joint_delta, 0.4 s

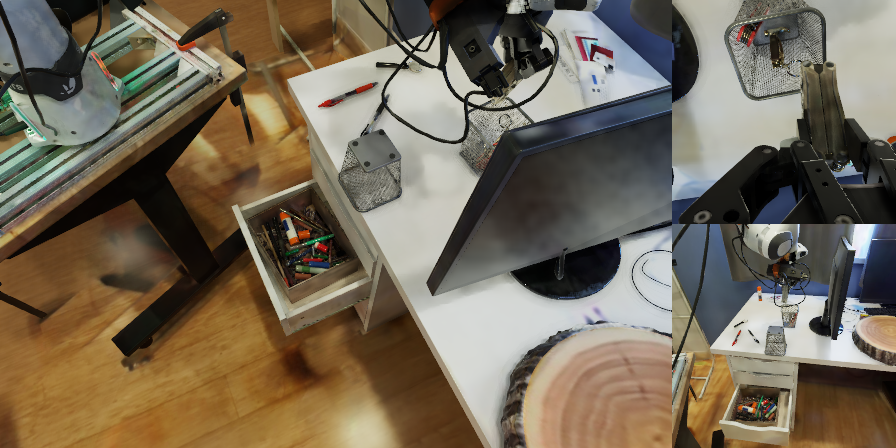R joints 9 33 31 -108 -2 156 -25, 545 473 220, 11 41 -91, -88 46 10, 31. Camera 680 -92 681, -30 35 -89, 75 67 1

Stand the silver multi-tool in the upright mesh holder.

R515533484541455497450469
